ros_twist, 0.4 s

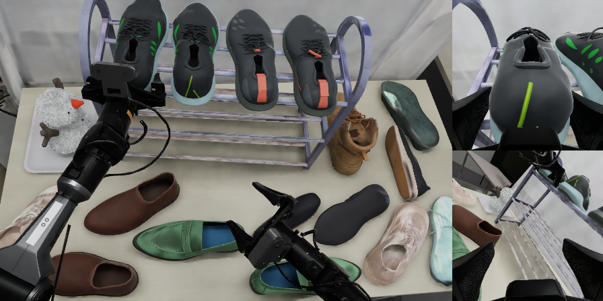R 239 -117 266, 74 65 -15, 58 -51 64, 100. L 499 123 375, 93 -10 -36, -11 -99 0, 99. Camera -3 6 1046, 43 -10 -90, -5 -99 9

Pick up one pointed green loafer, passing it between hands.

right_twist: {linear: {x: 0.000, y: 0.000, z: 0.000}, angular: {x: 0.00, y: 0.00, z: 0.00}}
right_gripper: {position: 0.100}
left_twist: {linear: {x: -0.081, y: 0.012, z: 0.049}, angular: {x: 0.00, y: 0.00, z: 0.00}}
left_gripper: {position: 0.100}
